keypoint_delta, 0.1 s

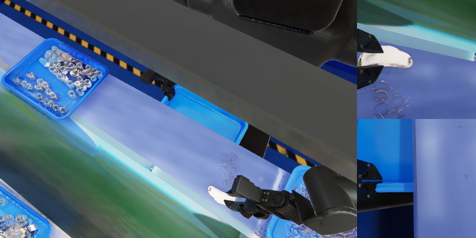R -43 937 539, 13 93 -33, -81 30 50, 3. L 172 827 86, -43 88 18, 41 1 91, 23. Camera 867, 0 91 42, 100 0 0

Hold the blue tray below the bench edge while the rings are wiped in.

R534499481496501502503498498 L503501500499501492508501519
